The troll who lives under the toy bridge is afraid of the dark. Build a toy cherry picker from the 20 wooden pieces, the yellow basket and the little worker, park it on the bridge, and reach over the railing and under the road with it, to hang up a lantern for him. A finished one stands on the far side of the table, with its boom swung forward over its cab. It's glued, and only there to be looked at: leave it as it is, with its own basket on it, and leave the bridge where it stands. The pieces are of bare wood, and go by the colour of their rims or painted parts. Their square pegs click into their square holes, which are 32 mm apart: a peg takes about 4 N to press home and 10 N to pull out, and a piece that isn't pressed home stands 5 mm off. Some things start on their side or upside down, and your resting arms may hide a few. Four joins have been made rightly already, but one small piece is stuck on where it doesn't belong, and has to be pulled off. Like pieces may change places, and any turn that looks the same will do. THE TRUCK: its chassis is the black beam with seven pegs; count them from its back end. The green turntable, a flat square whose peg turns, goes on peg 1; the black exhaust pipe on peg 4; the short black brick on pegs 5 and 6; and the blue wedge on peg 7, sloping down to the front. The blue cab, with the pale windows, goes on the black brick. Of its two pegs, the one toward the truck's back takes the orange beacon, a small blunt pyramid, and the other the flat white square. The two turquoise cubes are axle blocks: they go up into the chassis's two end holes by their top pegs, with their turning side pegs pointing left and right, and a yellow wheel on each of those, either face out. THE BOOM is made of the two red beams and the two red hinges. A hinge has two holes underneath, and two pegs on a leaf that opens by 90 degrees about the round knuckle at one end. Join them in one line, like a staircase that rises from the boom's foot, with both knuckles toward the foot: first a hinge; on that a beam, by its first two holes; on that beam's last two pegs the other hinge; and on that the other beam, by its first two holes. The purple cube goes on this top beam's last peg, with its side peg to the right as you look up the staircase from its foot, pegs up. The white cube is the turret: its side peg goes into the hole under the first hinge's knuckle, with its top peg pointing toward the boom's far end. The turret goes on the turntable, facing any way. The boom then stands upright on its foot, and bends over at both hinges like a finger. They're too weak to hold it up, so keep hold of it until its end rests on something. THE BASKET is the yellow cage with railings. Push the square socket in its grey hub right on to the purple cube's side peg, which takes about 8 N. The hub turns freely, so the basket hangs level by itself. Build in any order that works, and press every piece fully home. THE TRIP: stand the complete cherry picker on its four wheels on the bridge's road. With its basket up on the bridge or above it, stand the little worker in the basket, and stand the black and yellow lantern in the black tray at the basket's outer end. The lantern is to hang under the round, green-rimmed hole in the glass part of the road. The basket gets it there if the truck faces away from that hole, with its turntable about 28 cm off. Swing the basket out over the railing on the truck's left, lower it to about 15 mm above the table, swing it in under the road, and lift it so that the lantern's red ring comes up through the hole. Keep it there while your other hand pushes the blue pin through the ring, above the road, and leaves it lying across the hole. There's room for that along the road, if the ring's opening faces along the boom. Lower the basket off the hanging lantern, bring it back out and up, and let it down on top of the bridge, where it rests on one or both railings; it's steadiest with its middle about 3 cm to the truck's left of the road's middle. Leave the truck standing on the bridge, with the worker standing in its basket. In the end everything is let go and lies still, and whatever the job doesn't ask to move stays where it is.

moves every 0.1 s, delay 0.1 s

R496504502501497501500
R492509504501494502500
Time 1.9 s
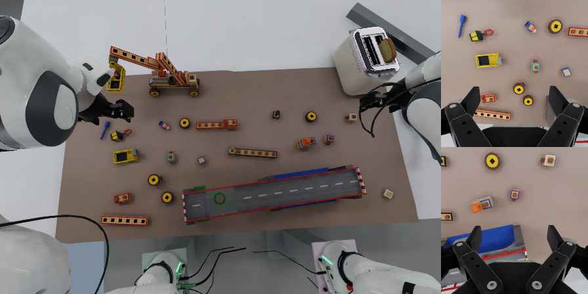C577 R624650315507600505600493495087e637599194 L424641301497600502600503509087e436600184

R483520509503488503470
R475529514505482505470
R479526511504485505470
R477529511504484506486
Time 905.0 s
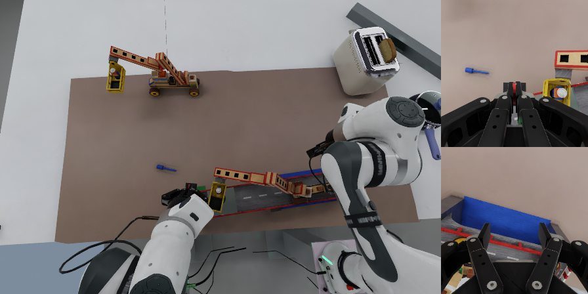C577 R588675288500600500591500542067e603606169 L478660255502587549600502492005e432617112

L546482475500510496494
L540484479500508496494
L535490482500507495494
L530496485499506495494
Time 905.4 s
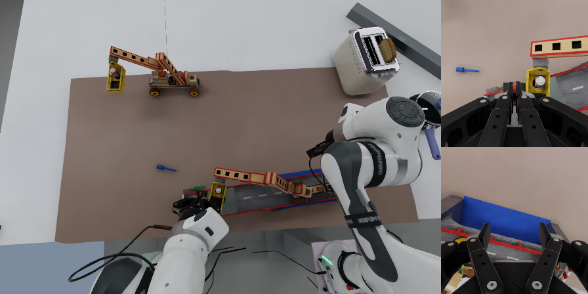C577 R588675288500600500591500542067e603606169 L487658249504587549599503486005e429618111

L528500486499506495494
L526502487499506495494
L524502488500505495494
L521501490500505495494
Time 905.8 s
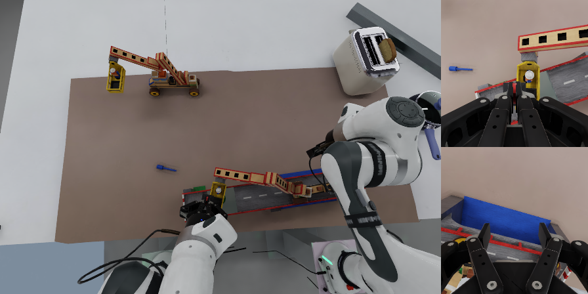C577 R588675288500600500591500542067e603606169 L492659246506587548598503483005e428619110

L518501493500504495494
L517501494501504495494
L516502495501504495494
L517503496501504494494
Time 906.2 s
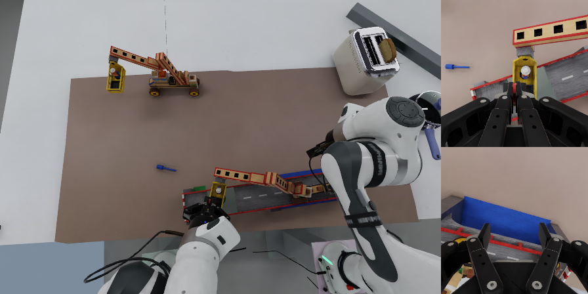C577 R588675288500600500591500542067e603606169 L493662244506588547598503481005e428619111

L516500497501503494494
L515497497502503494494
L515495498502503494494
L515493498502503494494
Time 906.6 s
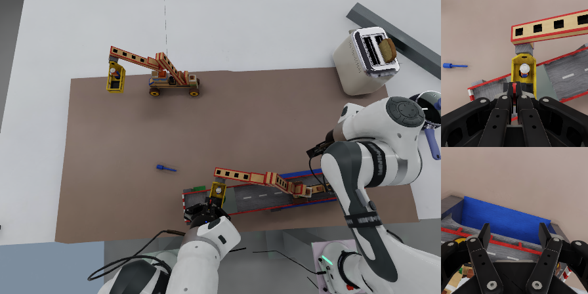C577 R588675288500600500591500542067e603606169 L494664244506588547598503481005e428619110

L514493497502503494494
L514493497502503494494
L511494497501503496494
L506496498501502498494
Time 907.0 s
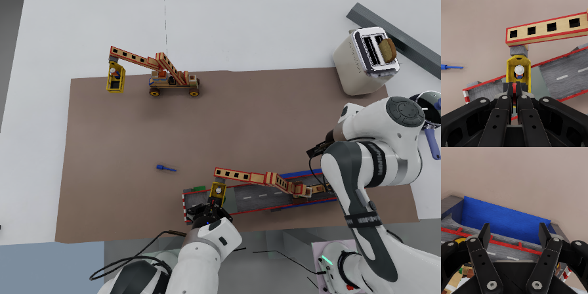C577 R588675288500600500591500542067e603606169 L496663243510587548598500480005e427619110

L503498499
hold
hold
L499501502
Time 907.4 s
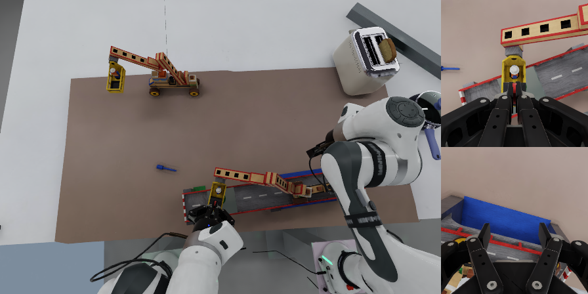C577 R588675288500600500591500542067e603606169 L498662243512587548598498479005e427620110

hold
hold
hold
hold
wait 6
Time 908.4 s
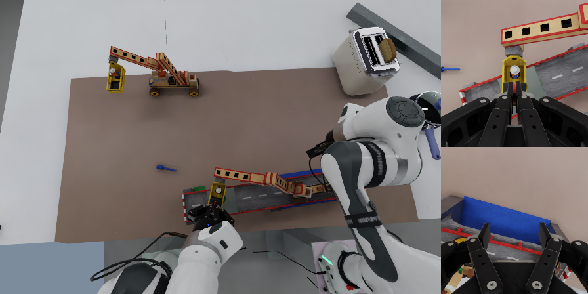C577 R588675288500600500591500542067e603606169 L497662243512587548598499479005e427620109

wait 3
L501502500499501499494
L501505500498501499494
L501509500497501498494
L500512501496501498494
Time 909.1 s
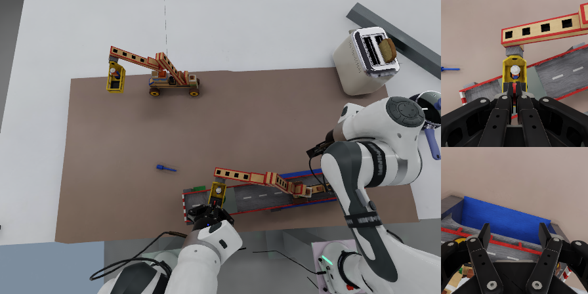C577 R588675288500600500591500542067e603606169 L497662243512587548598498478005e427620109

L500512501496501498494
L501513501497501499494
L503513501
L504512501
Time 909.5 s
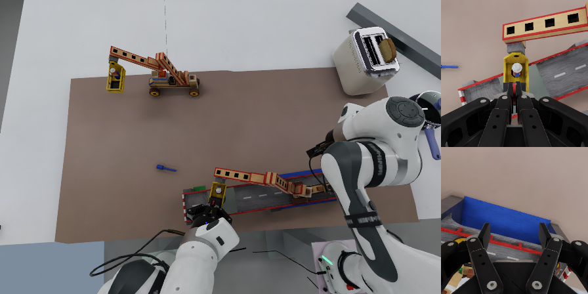C577 R588675288500600500591500542067e603606169 L496665243513588546598497478005e427620110

L505511500
L505510500
L506508500
L506506499
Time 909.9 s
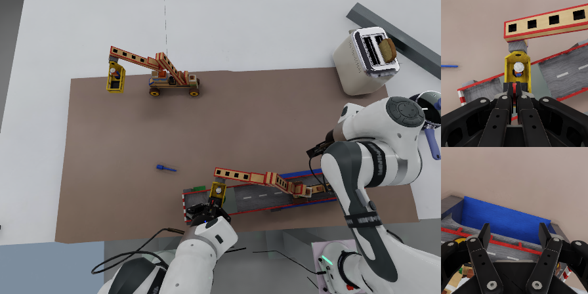C577 R588675288500600500591500542067e603606169 L496667243513588546598497479005e427620110

L507505499
L507505499
L507505499
L507504499
L506504499
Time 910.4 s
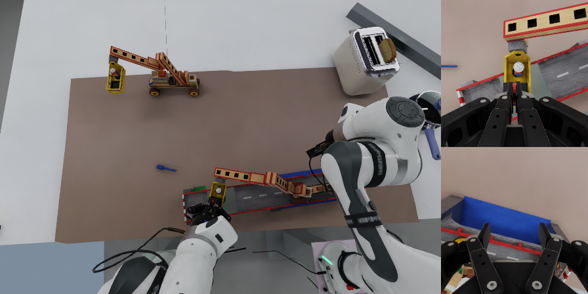C577 R588675288500600500591500542067e603606169 L496668243513588546598497478005e427620110

L504502499
L502500499
hold
L499498500
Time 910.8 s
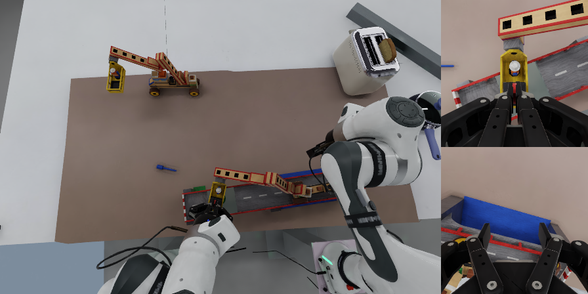C577 R588675288500600500591500542067e603606169 L497669243513588545597497477005e426619111

L499497500
L499499500
L499500500500499498494
L500502500
L500505499
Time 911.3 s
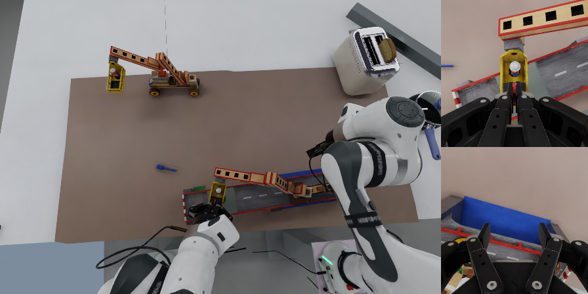C577 R588675288500600500591500542067e603606169 L497669243514588545597496477005e426618111

L499508499
L499509499
L499509499
L499508499
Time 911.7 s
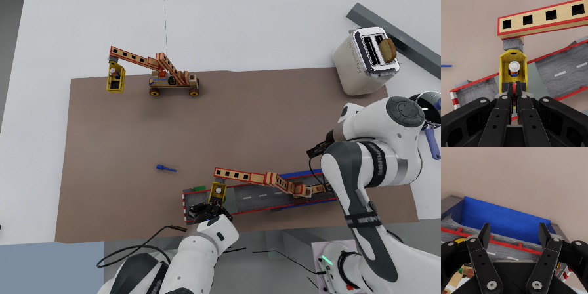C577 R588675288500600500591500542067e603606169 L497670243515588544597495477005e426618111

L499506499
L499505499
L499504499
L499503499
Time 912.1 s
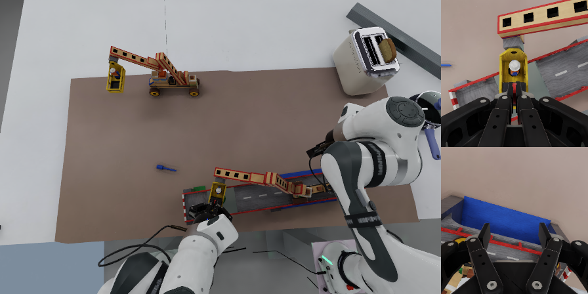C577 R588675288500600500591500542067e603606169 L497671243515588544597495477005e426618111

L499503499
hold
hold
hold
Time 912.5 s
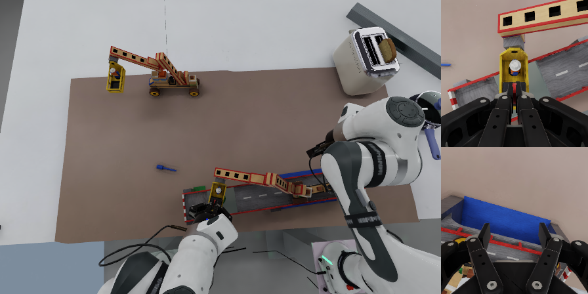C577 R588675288500600500591500542067e603606169 L497672243515588544597495478005e426618111

hold
hold
L500499499500500501515
L500499499500500501515
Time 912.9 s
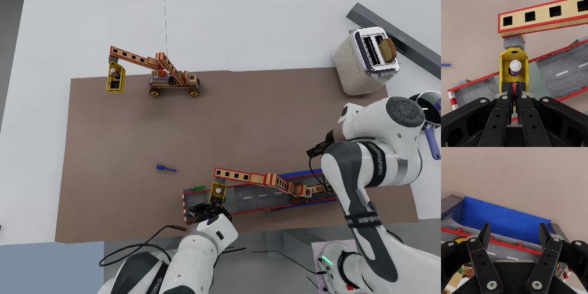C577 R588675288500600500591500542067e603606169 L497672243515588544597495478005e426618111

L500499499500500500515
hold
hold
hold
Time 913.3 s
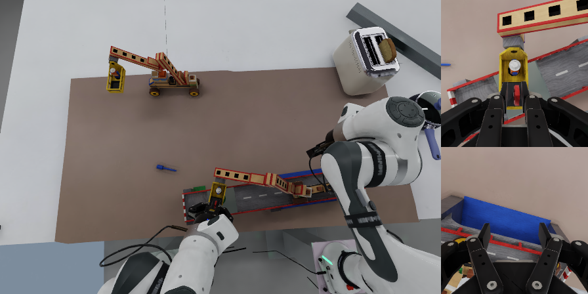C577 R588674288500600500591500542067e603606169 L497672243515588544597495478020e426618111

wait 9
R498494499 L499495500
R496489498501499500500 L499490500
R486474494501495500492 L499479500
R477462490501491501492 L499469499
R471456487501488501492 L496469501499498501500
R470456487501487500500 L492472503498496501500
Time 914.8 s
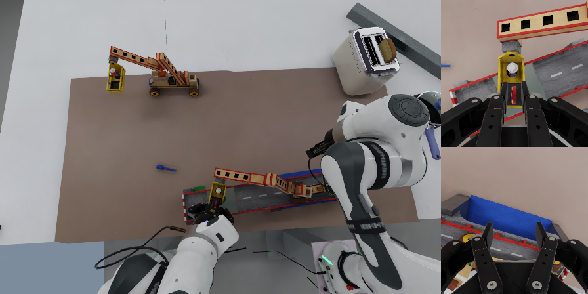C577 R583668287499600501589500546060e604605168 L498666243517588544597493478020e426618111

R471459487500487500500 L488477506497495501500
R483472491500490500500 L488486507498495501500
R485473492500490499500 L484493511496493500523
R484472492500489499500 L480498514493490500523
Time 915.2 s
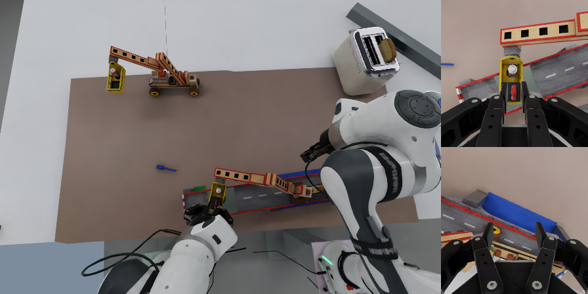C577 R573656283497600502583501555059e605605167 L497659243517589543598490481021e426618112

R479468490500487499500 L476501516491487499522
R484475492500490499500 L482501515493490499508
R483474492500489498500 L484504517492489499500
R481472492500488498500 L484508519490488498500
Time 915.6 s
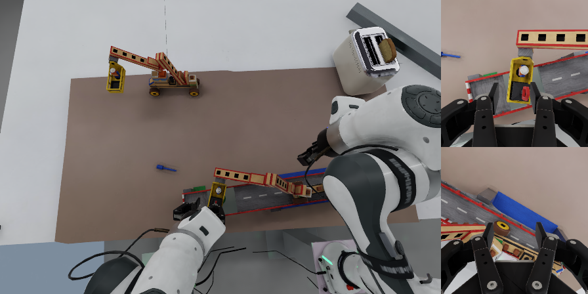C577 R566648281496600502578502563059e607604169 L491658245516590540599487491043e428618112

R477467490500487498500 L481510521488486497500
R483474493500490499500 L486509520490490497500
R481474493501489499500 L486513521489489497500
R479474493501489499500 L484518520488488496500
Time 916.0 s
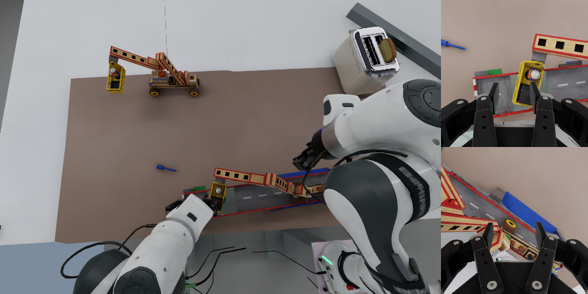C577 R559640278495600502570502571059e610602172 L485660247515592535598483503043e430616114

R475473491501487499500 L482521520487486496500
R469477489501485499500 L479526522487485495500
R465481488501484499500 L477529523486484495500
R466486488501485499500 L478530522487485495500
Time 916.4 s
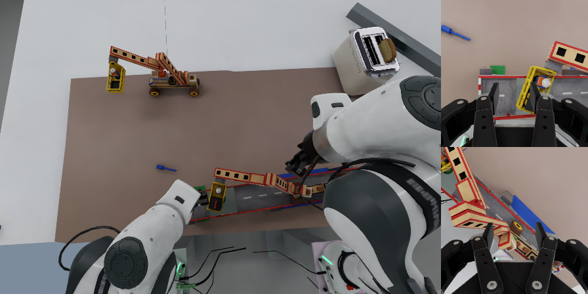C577 R549633274494600502560502580059e612601176 L480665251516595528596478518043e433613118

R465493488501484499500 L477533522486485495500
R465498488502484499500 L477534522486485495500
R466502489502484498500 L477534521487485495500
R468513490503484498500 L476535521486485495500
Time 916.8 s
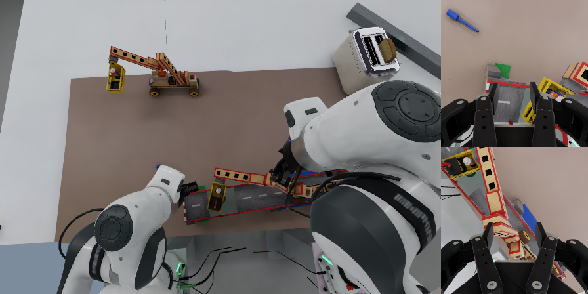C577 R537630269491600500547504588059e613602181 L473672255518596520591476534043e436609124

R467523490503485498500 L476536522486484495500
R470529493503487498500 L477534522487485495500
R472539496503489498500 L477534523487485495500
R475548499503490498500 L477533524488484495500
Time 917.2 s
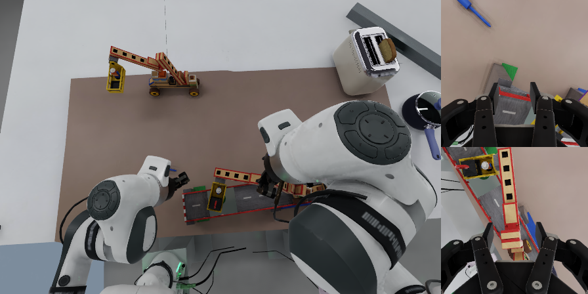C577 R527633264490600500533503594059e611602181 L466681258522597511583476550043e437605132

R477553500502492498500 L477532525488484495500
R481555500502494498500 L475535527487483495500
R485555501502495498500 L472538529486482494500
R490545502503496498500 L476534527488485495500
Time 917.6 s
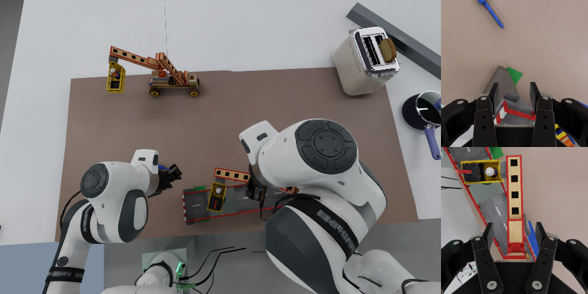C577 R522644263490599499525503597059e610602180 L459688262526596505573477565043e438601140

R494537503502498498500 L474536527488484495500
R497530504503499498500 L473538528487483494500
R499523505503499498500 L477534525489485495500
R499518504503499498500 L474537526488485495500
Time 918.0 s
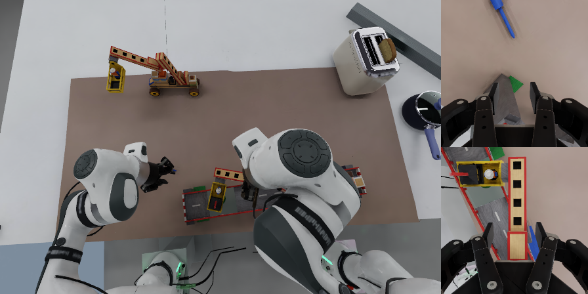C577 R520652262490600499523503597059e610602179 L453696266532595499560481578043e438599152

R499515504503499498500 L472540526486483495500
R499513504503500499500 L476535524488486496500
R499512504503500499500 L474538525487485495500
R499512504 L474538524487485494500
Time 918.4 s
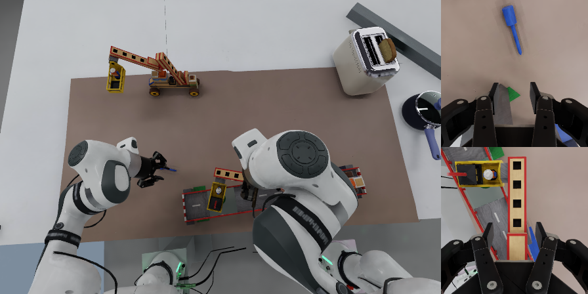C577 R520653262490600499523503597059e610602179 L447703270537593495548485586043e437598162

R499511503 L475536522487486495500
R500508503 L477535519488488495500
R500505503 L482532516489490496500
R499502502 L485529513491492497500
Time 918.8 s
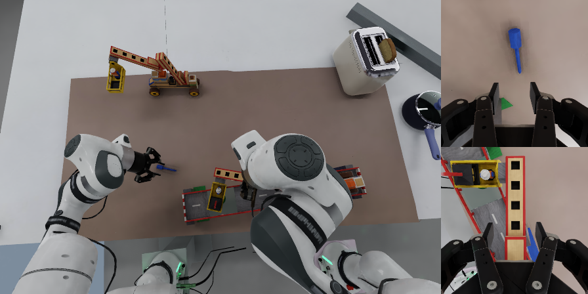C577 R520656263491600501523501597059e609603178 L440711275544590492534492594043e434598175

L488525511492493497500
L489522509493494498500
L490520508493495498500
R501498501 L491520506494496498500
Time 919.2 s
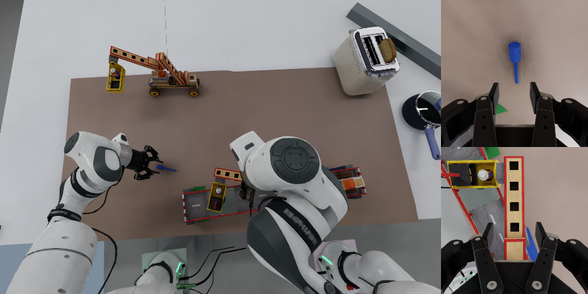C577 R519657263492600502523500597059e608603176 L437716277546588491528495596043e433599181

R501498500 L492520506494497498500
R500498500 L492522505494497499500
R500498499 L493521505495498499500
R499498499 L494518505495498499500
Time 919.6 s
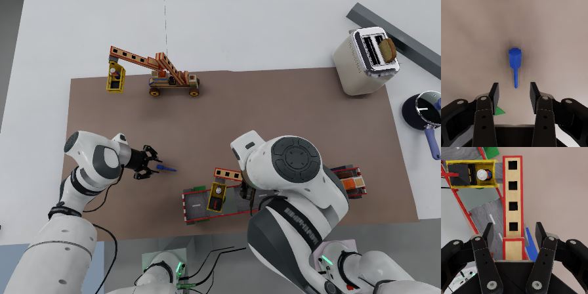C577 R520657264491600502523500597059e608603176 L436718278547588490525497597043e432600183

L494516505496498499500
L495514504496499499500
L495514504497499499500
L495514503497499499500
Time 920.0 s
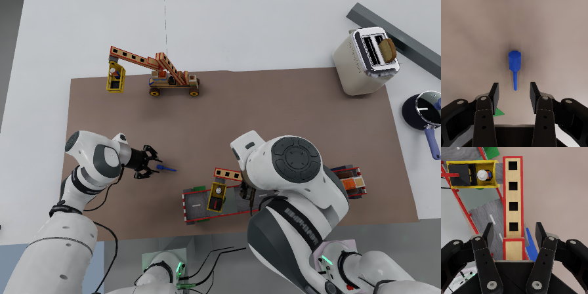C577 R519657264491600502523500597059e608603176 L436719278548587490525498597043e432600185

L496513503497499500500
L497510503
L499505502
hold
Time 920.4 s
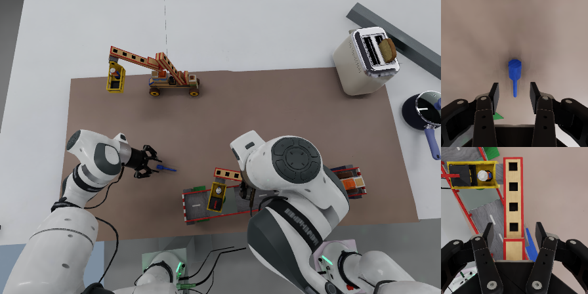C577 R519656264491600502523500597059e608603177 L435722279548587488524500597043e431601188

L501498499
L501497498
L501497498
L501497497
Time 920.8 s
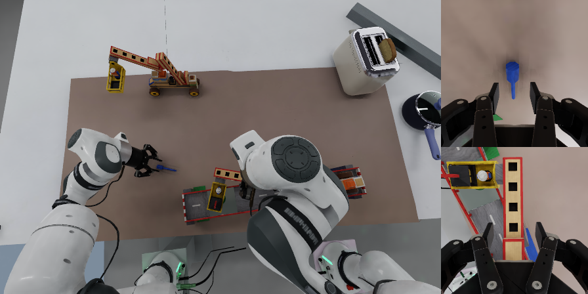C577 R519656264491600502523500597059e608603177 L435723280548587488524501597043e431602190

L500497497
L500497497
L500497497
L500497497
L500497497
L500498497
L500499497
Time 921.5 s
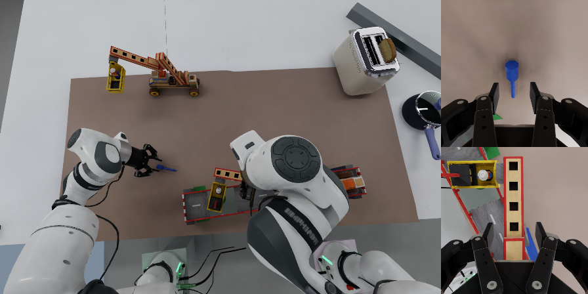C577 R519656264491600502523500597059e608603177 L435722280548587488524500597043e431602189

L500501497
L500502497
L500502498
hold
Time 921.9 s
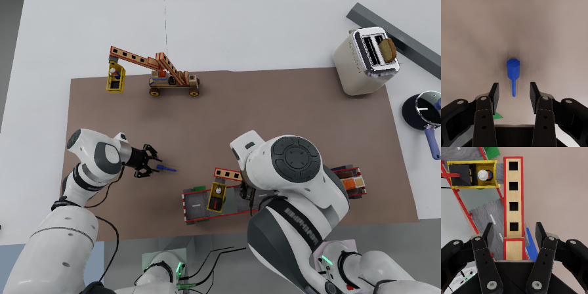C577 R519656264491600502523500597059e608603177 L435722279548587488524500597043e431601189

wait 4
R500504499500499500500 L498505501
R500508498501499500500 L498510501500501500500
R499516498 L498515501
R499522499502498500500 L498518502
R499525500 L498519503501502500500
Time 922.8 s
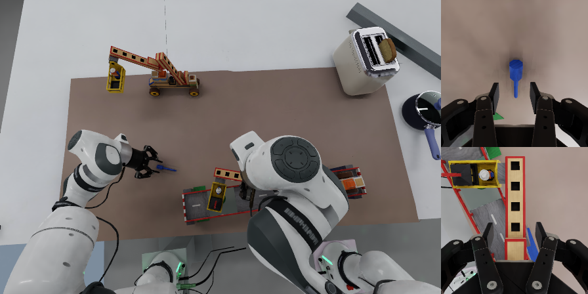C577 R519657263491600501522501597059e608603177 L435723278548587488523501597043e431601189

R499524501 L498518505
R500520502 L498516506
R501517503 L498515506
R501515503 L498514507
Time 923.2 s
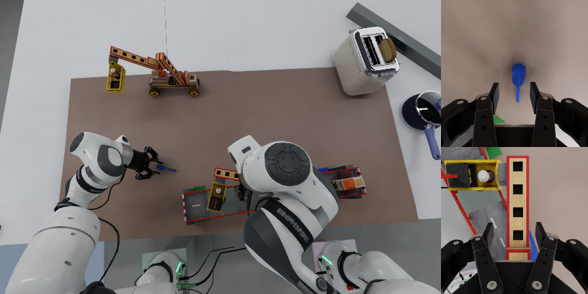C577 R518663262491600501522501598059e608603176 L435725278548587488523501597043e431601189

R500515503 L498514507
R500514503 L499513507
R499514502 L499512507
R499511502 L499511507
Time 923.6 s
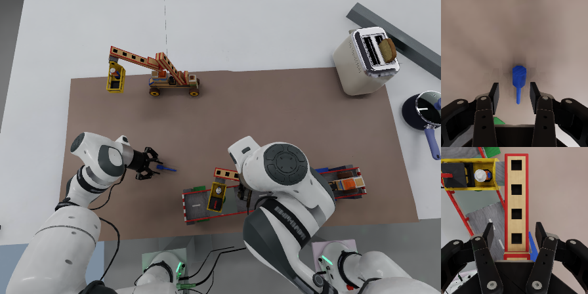C577 R519666263492600501522501598059e608603176 L435725278547587488524501597043e431602189

R498509501 L499511507
R498507501 L499510507
R498506502 L500507507
R499506501 L501502507
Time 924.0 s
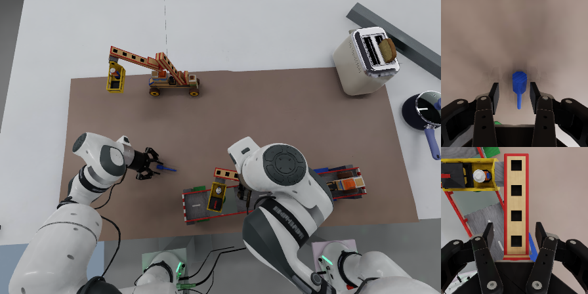C577 R519667263491600502522500598059e608603176 L434728278547587487525501597043e431602191

R501504502 L501499506
R502501502 L501497504
R502499502 L501496501
R502499501 L501497499
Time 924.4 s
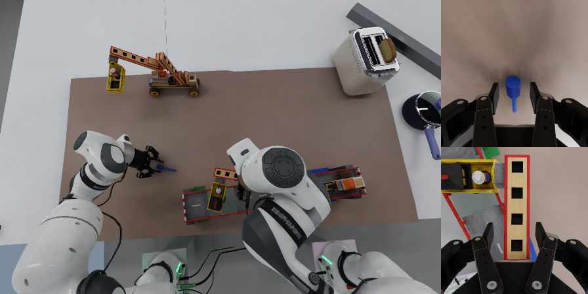C577 R518668263491600503521499598059e608603175 L434729280548587488525500597043e431603193

L501498498
L501498497
L501498497
L501498497
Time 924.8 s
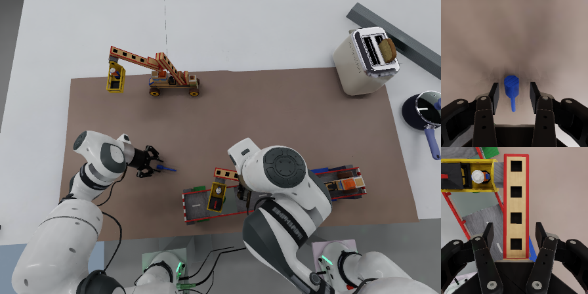C577 R518668263491600503521499598059e609603175 L434729280548587488525500597043e431603193

L501498497
L500498498
L500498498
L500498499
